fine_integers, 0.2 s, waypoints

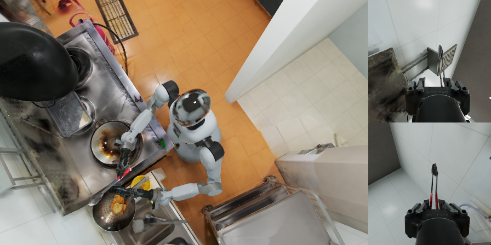R 530 28 563, 50 72 49, 76 -9 -64, 25. L 556 108 535, 52 -63 57, -73 2 68, 49. Camera 146 160 1754, -11 -16 -98, -82 57 0
52997,2846,56286,-11349,-767,-12132,2529,55551,10784,53506,10238,520,11670,4920

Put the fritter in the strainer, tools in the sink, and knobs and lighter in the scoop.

53003,2852,56294,-11350,-761,-12135,0,54756,6905,56547,9701,126,10274,4960
